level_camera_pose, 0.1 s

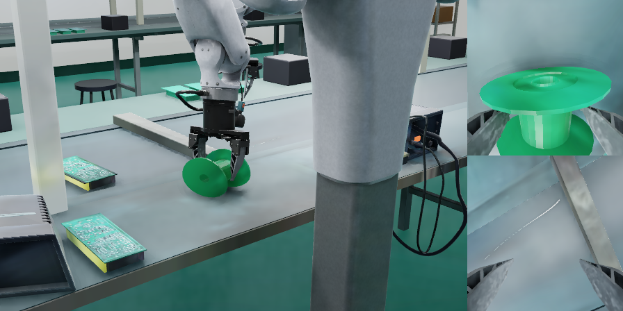R -14 317 1443, -7 100 6, -99 -6 -14, 82. L -39 417 1119, -7 98 -20, 78 -7 -62, 83. Camera 460, 0 32 95, 100 0 0
R496579611493600506401494486082 L490604530493598480578493438083

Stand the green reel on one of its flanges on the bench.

R496580610493600506402494482082 L490606529492597479578493438083
